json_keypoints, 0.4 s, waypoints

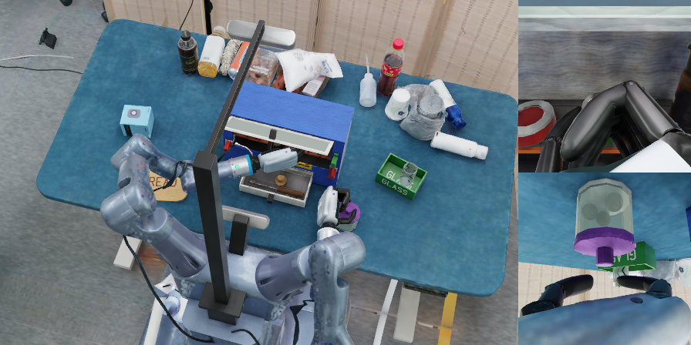R 323 -243 97, 51 -64 -58, 78 62 1, 26, tips -2 95 117, -15 118 145, -20 78 90, -37 80 83, -54 81 72. L 464 -25 159, 97 -2 -25, -2 -100 0, 45, tips 1 91 129, 19 127 151, 19 79 82, 36 83 73, 54 83 67. Camera -562 -215 1787, 47 13 -87, 26 -96 0
{"right": {"points": [261.0, -166.4, 166.3, 304.6, -257.2, 97.1, 340.5, -228.4, 97.3], "thumb": [-1.9, 94.6, 116.7], "index": [-14.6, 118.4, 145.2], "middle": [-19.5, 77.8, 90.3], "ring": [-37.5, 79.7, 82.6], "little": [-54.4, 81.0, 71.9]}, "left": {"points": [348.1, -21.6, 189.4, 463.4, -57.0, 159.3, 465.0, 8.0, 159.3], "thumb": [1.3, 90.7, 128.7], "index": [18.7, 127.0, 151.4], "middle": [18.8, 79.2, 82.3], "ring": [35.8, 83.2, 73.2], "little": [54.3, 83.4, 66.9]}}

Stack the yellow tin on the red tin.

{"right": {"points": [261.0, -166.2, 166.3, 302.1, -259.1, 97.1, 343.0, -226.3, 97.3], "thumb": [-1.7, 95.0, 115.9], "index": [-14.6, 118.3, 145.2], "little": [-54.4, 81.0, 72.0]}, "left": {"points": [349.1, -22.1, 193.5, 464.7, -49.0, 163.6, 465.8, -0.8, 163.6], "index": [18.8, 126.4, 151.3], "ring": [35.8, 83.1, 73.3], "little": [54.4, 83.4, 67.0]}}
